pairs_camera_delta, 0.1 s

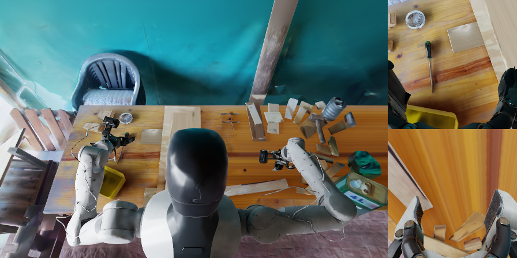R 461 192 1273, -10 39 92, 19 -90 40, 88. L -367 31 1145, 19 -34 92, 97 23 -11, 120. Camera 1263, 1 -55 -83

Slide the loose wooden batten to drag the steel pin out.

R: position x=+26 y=+61 z=-12 rotation rx=-3.0 ry=-3.4 rz=-6.3 grip=-1
